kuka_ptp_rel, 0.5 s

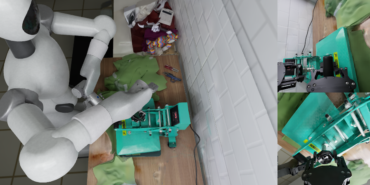R joints 123 37 -132 -96 101 68 15, 417 -196 211, -1 0 -100, 76 -65 -1, 48. L joints -73 1 115 -110 -54 51 50, 318 -205 151, 64 -62 -46, -58 1 -81, 28. Camera 401 -495 1054, 4 45 -89, 100 -9 0

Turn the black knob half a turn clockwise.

R: PTP_REL {A1 5.68, A2 -5.60, A3 -9.84, A4 0.68, A5 31.88, A6 -6.50, A7 -20.78}
R: GRIP(44.8)
L: GRIP(27.3)
